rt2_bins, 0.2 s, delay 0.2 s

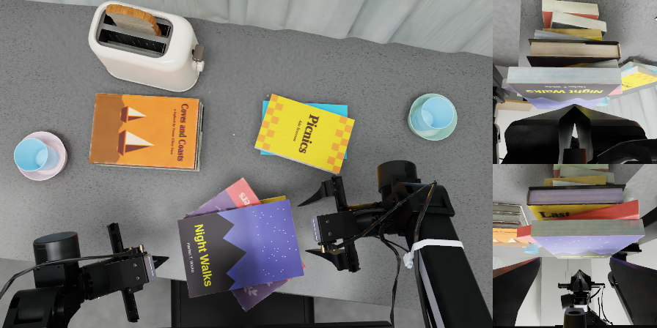R 263 -141 210, -14 77 -63, -99 -15 4, 83. L 207 136 213, 18 -78 -60, 97 25 -2, 0. Camera 310 -9 961, 10 -2 -99, -1 -100 2

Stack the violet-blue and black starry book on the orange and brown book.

0 128 128 127 128 129 128 0 128 128 127 128 127 128 255
